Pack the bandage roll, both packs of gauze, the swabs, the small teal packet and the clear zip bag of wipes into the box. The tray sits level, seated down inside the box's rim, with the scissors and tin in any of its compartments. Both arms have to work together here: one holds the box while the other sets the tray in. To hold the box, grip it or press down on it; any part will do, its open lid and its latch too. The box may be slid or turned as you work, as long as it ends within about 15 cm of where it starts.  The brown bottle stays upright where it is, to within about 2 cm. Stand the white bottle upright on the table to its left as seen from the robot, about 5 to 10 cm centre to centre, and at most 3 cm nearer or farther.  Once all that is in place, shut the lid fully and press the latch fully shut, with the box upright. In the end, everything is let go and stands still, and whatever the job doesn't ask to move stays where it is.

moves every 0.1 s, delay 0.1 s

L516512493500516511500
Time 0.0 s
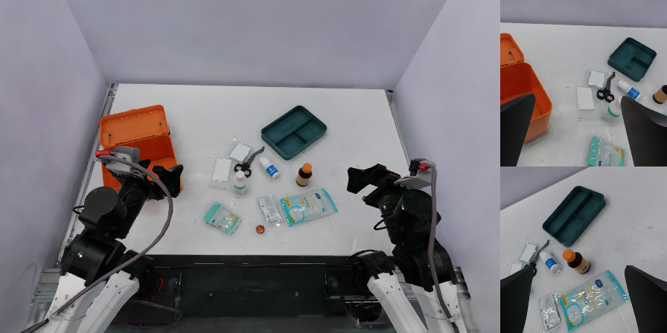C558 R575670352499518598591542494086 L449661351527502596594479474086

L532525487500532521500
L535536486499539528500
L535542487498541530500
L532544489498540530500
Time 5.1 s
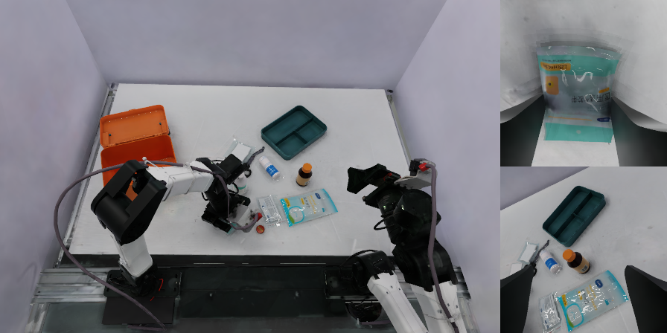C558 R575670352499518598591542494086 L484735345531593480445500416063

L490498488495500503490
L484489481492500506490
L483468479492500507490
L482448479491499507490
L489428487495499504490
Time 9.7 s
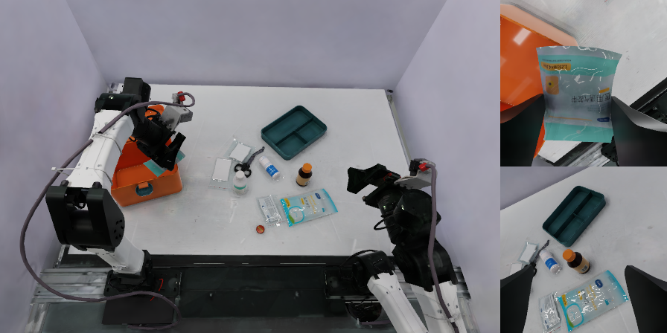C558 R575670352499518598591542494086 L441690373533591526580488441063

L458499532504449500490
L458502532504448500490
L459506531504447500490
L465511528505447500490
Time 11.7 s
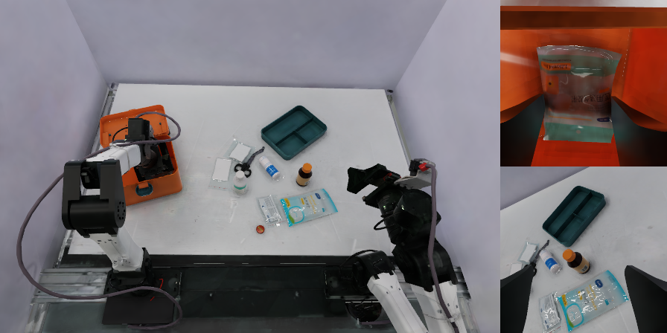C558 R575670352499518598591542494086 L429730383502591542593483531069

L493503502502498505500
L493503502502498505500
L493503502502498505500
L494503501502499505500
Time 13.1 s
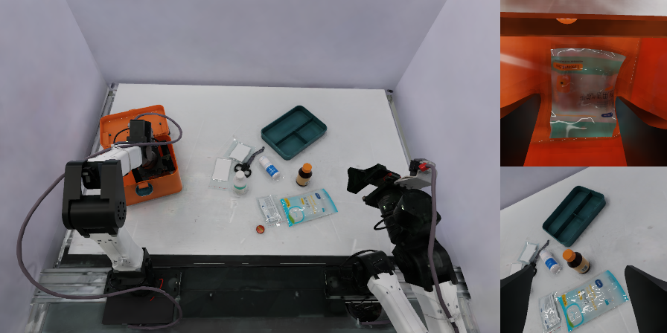C558 R575670352499518598591542494086 L427731382496591542594489533075

L495425484494502499500
L492415492498500500500
L491418491498499500500
L502427489499496501511
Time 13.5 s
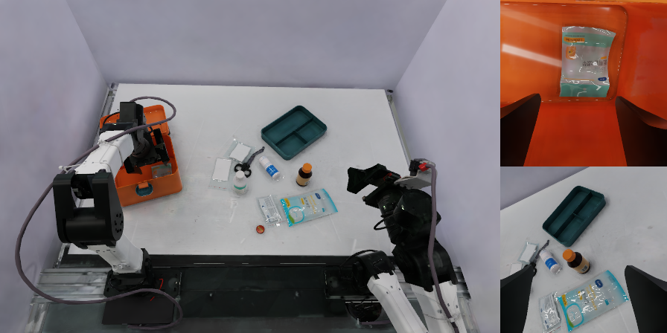C558 R575670352499518598591542494086 L425708382495591541593490534075

L512432488500495502511
L534451486502494502508
L552467485504494502500
L563485478503495502500
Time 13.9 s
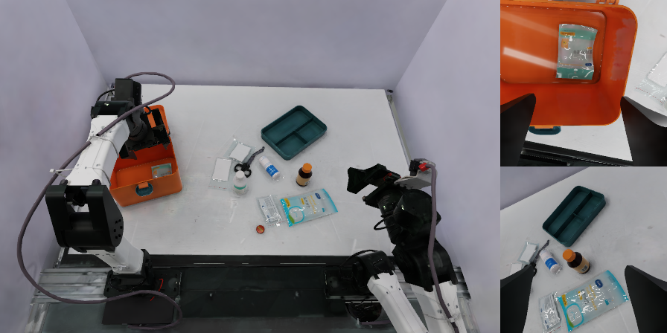C558 R575670352499518598591542494086 L433692381493590544593490535085

L563494476502494502500
L559500474501493503500
L556503473500492503500
L555504474500492504500
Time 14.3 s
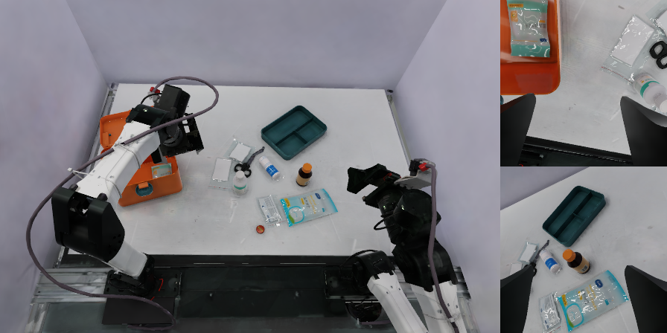C558 R575670352499518598591542494086 L457691375493588547594490532085

L554506475499492504500
L555507478499493505500
L556504480500494505500
L556500481501494505500
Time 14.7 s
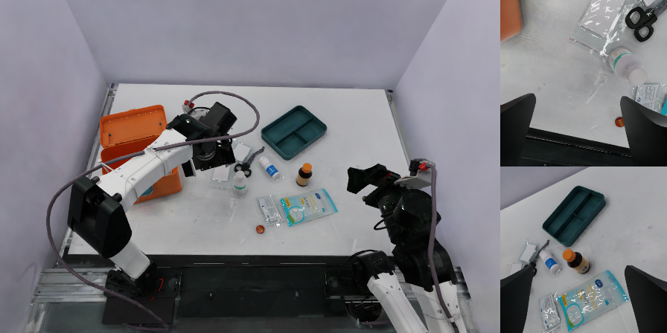C558 R575670352499518598591542494086 L475695368491589545595493531085

L555499480501494505500
L555500481501495505500
L555502482501495505500
L558509485502497504500
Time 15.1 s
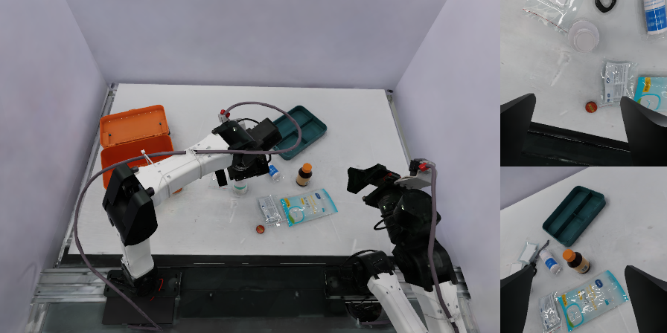C558 R575670352499518598591542494086 L501696361491588546595494530085

L560516488503497502500
L551533492504498501500
L542546497505499501500
L523555501504499501500
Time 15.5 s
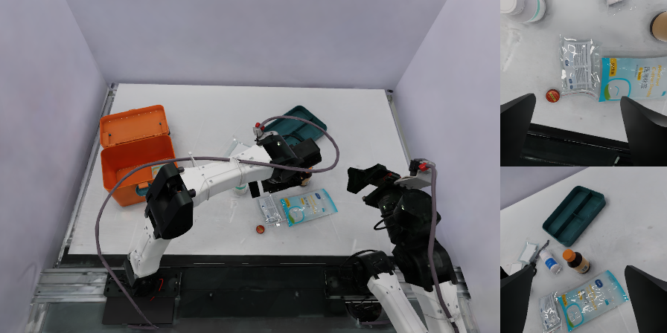C558 R575670352499518598591542494086 L519704357492588547596494528085

L512561505504499502500
L495557502502499506500
L487549499500499508500
L488529501501499506500
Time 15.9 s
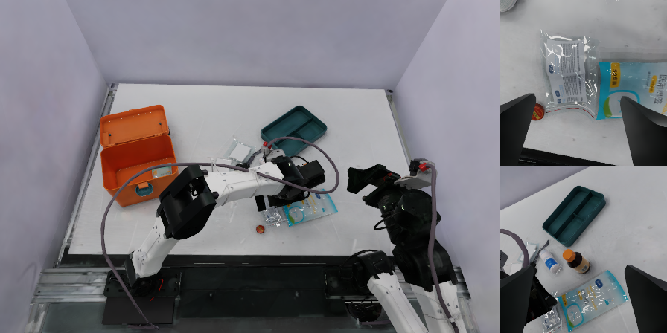C558 R575670352499518598591542494086 L521722356489588547596497528085

L492514502501499504500
L496504504502499503500
L496501504502499503500
L494502503502499504500
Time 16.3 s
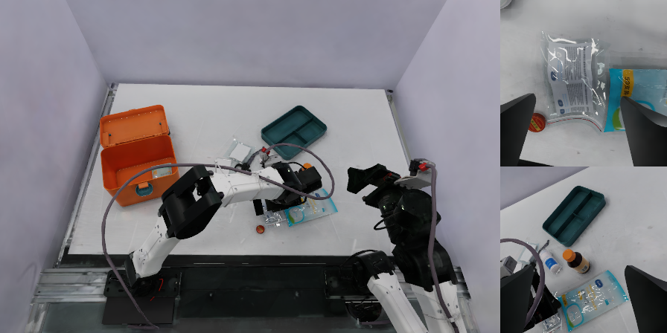C558 R575670352499518598591542494086 L520727355488588546596499528085

L494501503502499504500
L494501502501499504500
L495501501501500503500
L497499501
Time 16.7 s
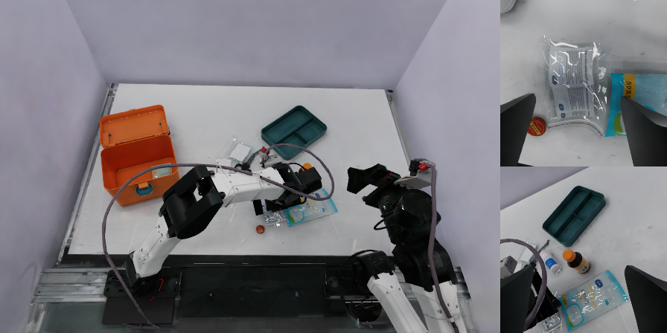C558 R575670352499518598591542494086 L520728356486587548596500529085

L499497500
L499498500
L500498499
L501498500
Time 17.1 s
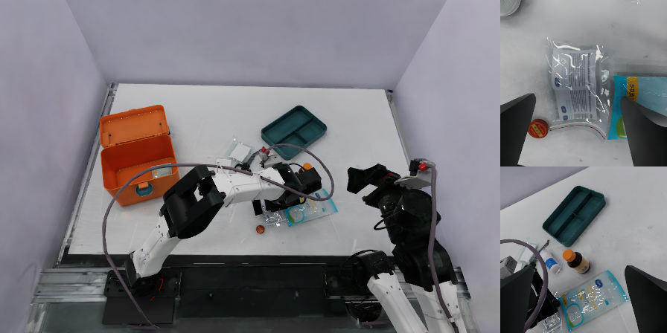C558 R575670352499518598591542494086 L519728356485586548596501529085

L501498500
L501498500
L502498500
L502498500
L501498500
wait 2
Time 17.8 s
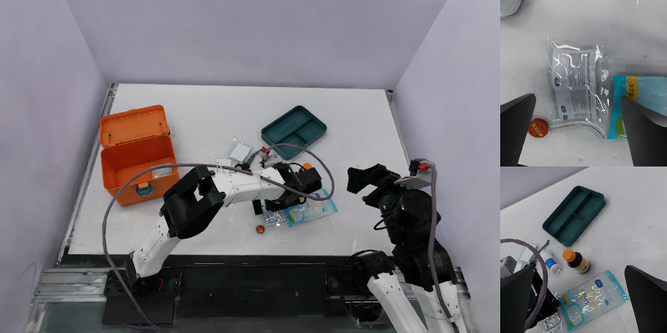C558 R575670352499518598591542494086 L519728356485586548596501529085

hold
L502503500500503498500
L504507501501505497500
L502513500500504498500
L500516499500503498500
L500516499
L499518498500501499500
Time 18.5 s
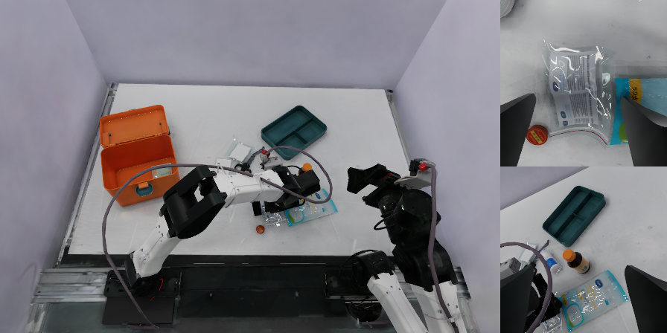C558 R575670352499518598591542494086 L519731356486586549597501526085

L499516498
L499514498499500500500
L497513497
L496512497
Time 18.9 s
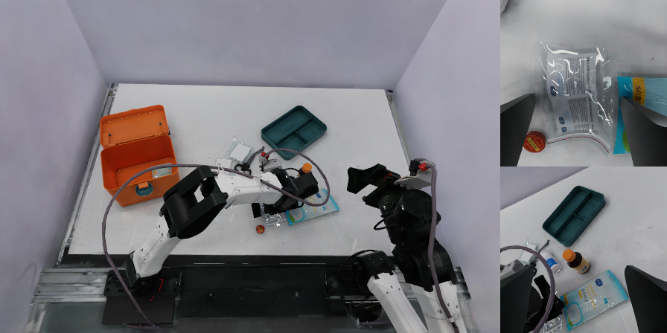C558 R575670352499518598591542494086 L519733356487586549597500526085

L496512497498501502474
L495512497498501502474
L495512496498501502481
L495512496
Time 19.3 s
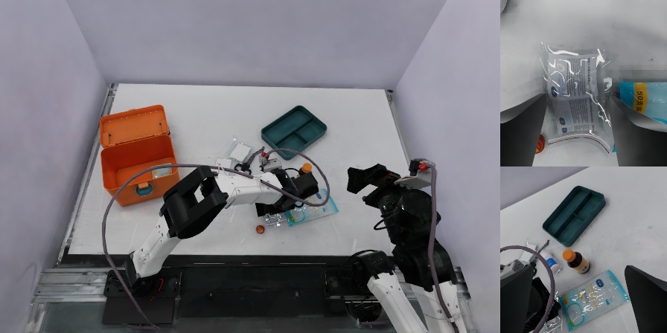C558 R575670352499518598591542494086 L519733357487586550597499526061

L495511496498501502500
L495511496498500502500
L495510496498500502500
L488502492496500505500
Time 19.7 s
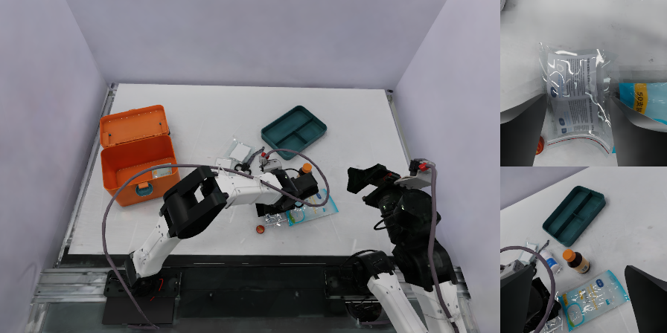C558 R575670352499518598591542494086 L519733357488586550597499526061

L481494489494500508500
L479473488494500510500
L478453487494500510500
L483434489495501507500
L491421494497500502500
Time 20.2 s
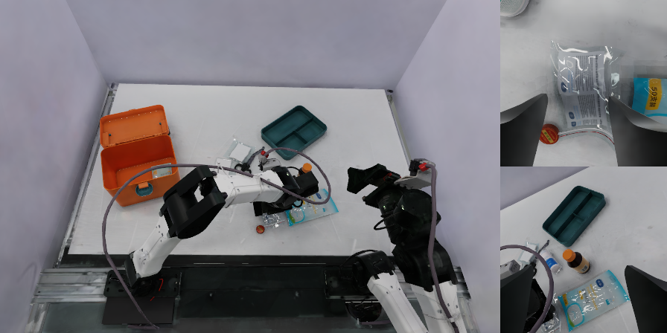C558 R575670352499518598591542494086 L516729355481586547596507526061

L503422499500500496500
L511430503502500492500
L506454500502501494500
L500473498500500497500
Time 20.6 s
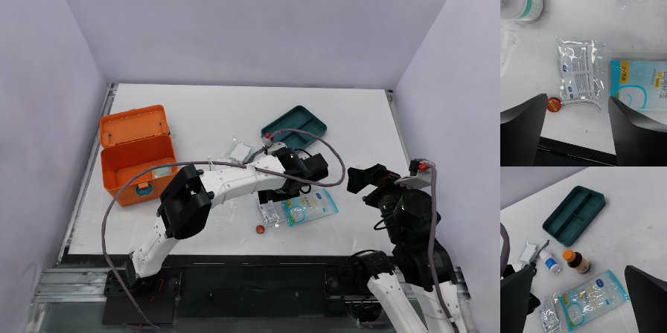C558 R575670352499518598591542494086 L519710357485586548597503526061

L495485496
L496486497
L499486498
L500486498500500497500
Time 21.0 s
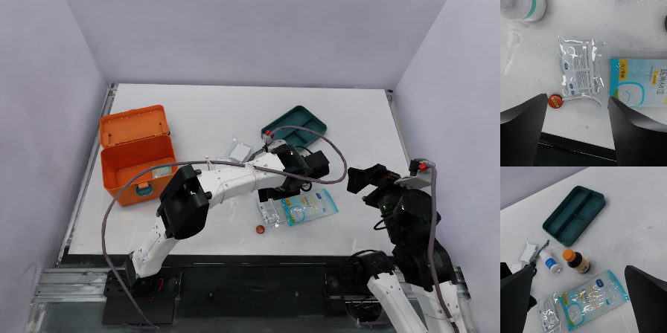C558 R575670352499518598591542494086 L519708356484586548597504526061

L501486498500500496500
L502487499500501496500
L502490499501500497500
L502495500
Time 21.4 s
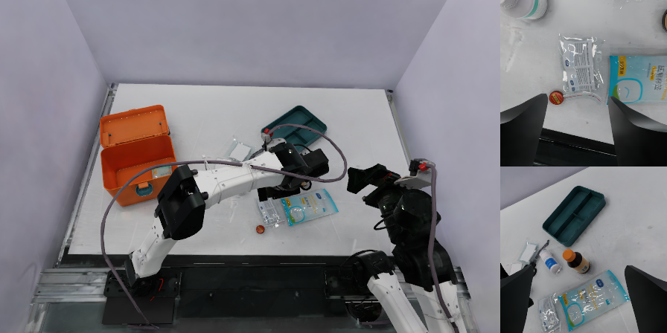C558 R575670352499518598591542494086 L519705356487587548597501525061

hold
L499504501
L499504501
L500504500
L500504500
L500504500
L499504501
L499504500
L499504500
L499504500
L498504500
L498504500
L498503500
L498503500
L499503500
L508519504501499497526
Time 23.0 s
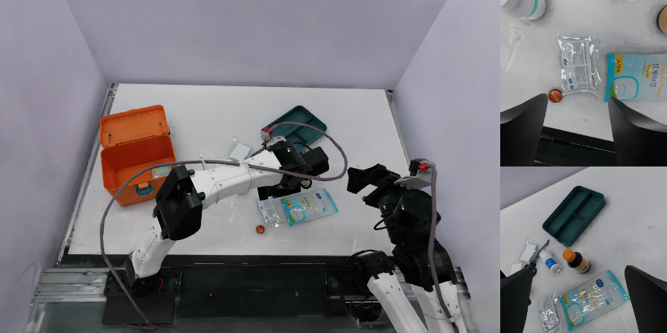C558 R575670352499518598591542494086 L519704356487587548597500525061

L517534508503498493526
L515551507503497494519
L515556506503497494500
L508550503501498498500
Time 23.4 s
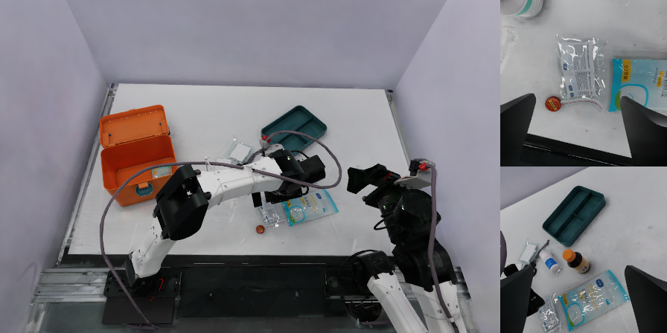C558 R575670352499518598591542494086 L518717355485587547596501528085

L501543500500499501500
L503525501
L505511502
L508502503502500497500
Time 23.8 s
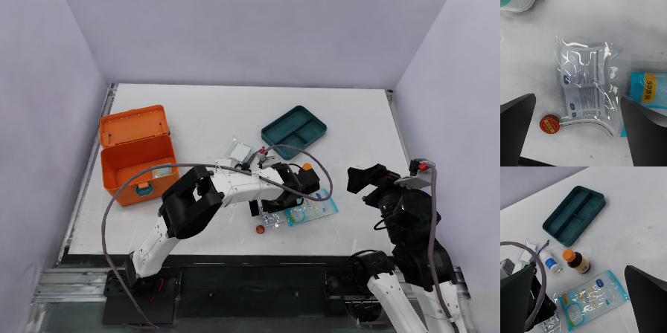C558 R575670352499518598591542494086 L516728354482587546596505529085

L507500503502500497500
L506500502
L505500502
L504500502
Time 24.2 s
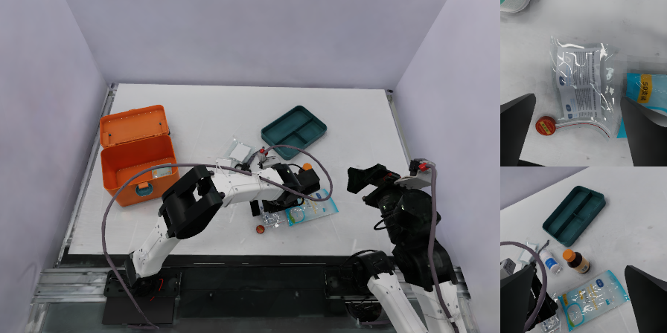C558 R575670352499518598591542494086 L517728355483587546596503529085

L503500501
hold
hold
hold
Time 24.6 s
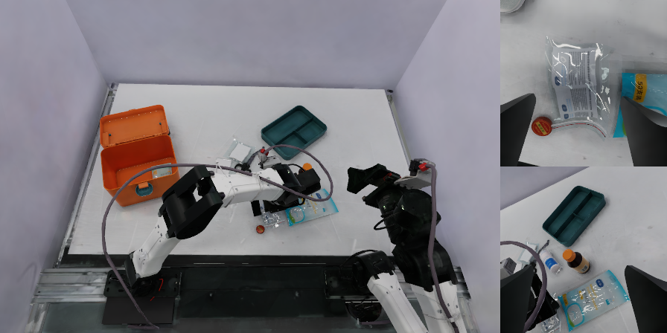C558 R575670352499518598591542494086 L518728355484587547596502529085

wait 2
L504506502500503500500
L508512503501506500500
L507518503501505500500
L503522501500503501500
L499520499
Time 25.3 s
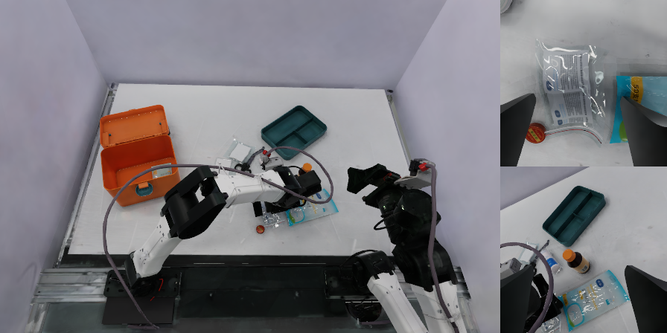C558 R575670352499518598591542494086 L520731356485586548596501527085

L498517499499502502500
L497511498
L497508498498502502500
L496508497498502503474
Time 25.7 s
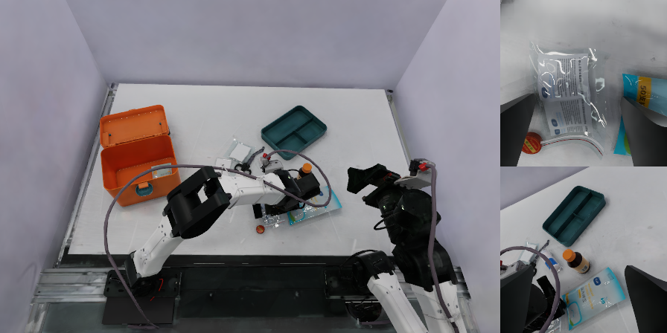C558 R575670352499518598591542494086 L520734356486586549596501527085

L495508497498502503474
L495508496498502503481
L494508496497502504492
L493508496497502504492
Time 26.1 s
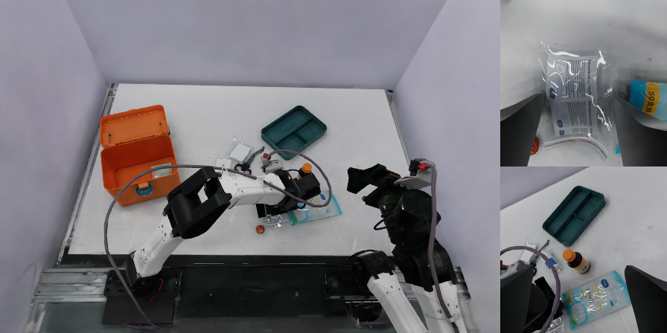C558 R575670352499518598591542494086 L520734356486586549596500526069

L493507496497502504492
L487499493496501506490
L480490490495501509490
L478470489494501510490
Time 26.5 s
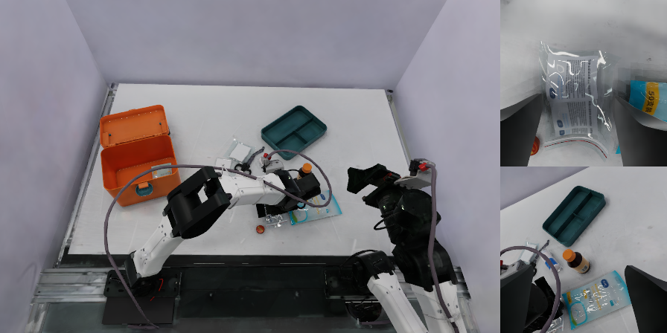C558 R575670352499518598591542494086 L520734356486586550597500526069

L476449488494501511490
L484430491495501508490
L495415496
L506418501501500495490
